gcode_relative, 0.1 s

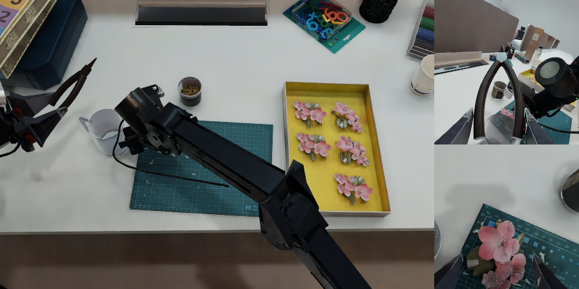R 419 112 31, 47 14 -87, 34 -94 3, 68. L 396 285 191, 55 -83 0, -79 -53 31, 49. Camera -3 -5 851, 43 -2 -90, -1 -100 2

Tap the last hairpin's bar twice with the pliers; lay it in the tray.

T1 G91 G1 X-0.4 Y-0.3 Z-3.2 A0.0 B0.0 C0.3 S67.7
T2 G91 G1 X0.0 Y0.0 Z0.0 A0.0 B0.0 C0.0 S29.6
